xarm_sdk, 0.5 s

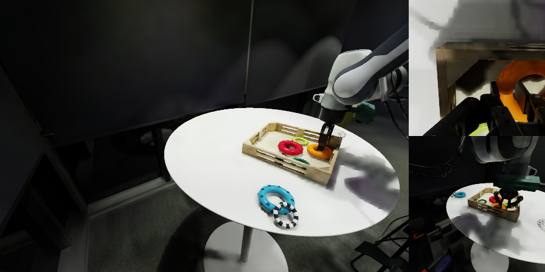R 543 -127 26, -1 1 -100, -33 94 1, 27. Camera 279 552 403, 77 -42 -48, -49 -87 -4
arm.set_servo_cartesian([543.2, -127.3, 25.5, 179.3, -0.5, -160.7])
arm.set_gripper_position(261)

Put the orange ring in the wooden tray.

arm.set_servo_cartesian([551.8, -127.7, 22.1, 180.2, 0.0, -161.9])
arm.set_gripper_position(0)
